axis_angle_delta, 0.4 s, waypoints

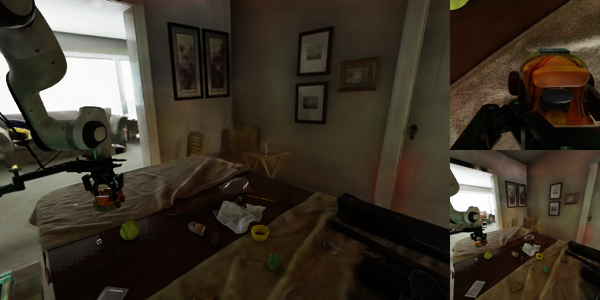R 353 415 97, 0 3 -100, -80 61 2, 65. Camera 203 -467 487, 63 73 -26, 76 -65 -2

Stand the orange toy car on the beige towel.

position: 0.0 1.5 -3.3; rotation: -0.84 0.06 -0.53 2.3; gripper: 2.5
